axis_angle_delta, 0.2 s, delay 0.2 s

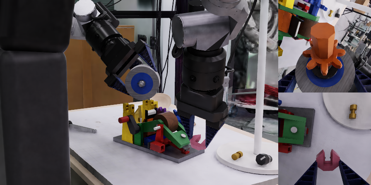R 292 -183 81, 24 33 -91, 45 -87 -19, 41. L 251 16 190, 26 -79 -56, 54 -37 76, 90. Camera -261 -909 385, 47 86 -21, 88 -48 0

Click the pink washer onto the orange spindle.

right position: -3.0 4.1 2.2; rotation: 0.88 -0.46 -0.13 17.0; gripper: 0.0
left rotation: -0.32 0.29 -0.90 0.1; gripper: 5.0
